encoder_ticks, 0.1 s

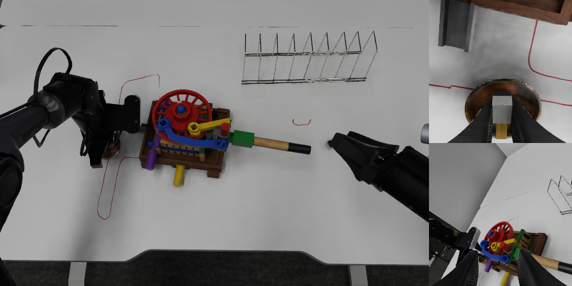R joints -26 52 -29 82 61 -58, 255 -202 294, 71 65 -26, 35 -64 -68, 33. L joints -13 113 -70 2 47 72, 364 236 44, 6 1 -100, -100 -7 -6, 14. Camera -7 -10 853, 42 1 -91, 2 -100 -1
1756,2638,1719,2980,2745,1387,33,1900,3330,1257,2067,2581,2870,14

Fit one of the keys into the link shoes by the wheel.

1756,2638,1719,2980,2745,1387,34,1895,3269,1222,2083,2576,2833,0
